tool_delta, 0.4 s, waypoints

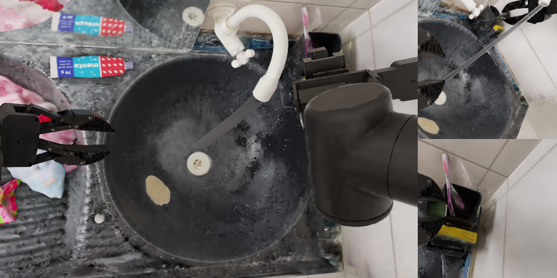R 317 568 214, 35 80 49, 30 40 -87, 21. L -51 619 80, 90 43 4, -17 44 -88, 31. Camera 726, 20 97 13, 98 -20 0

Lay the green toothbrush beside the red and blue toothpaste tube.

R554498353496497506479 L500500500500500500499
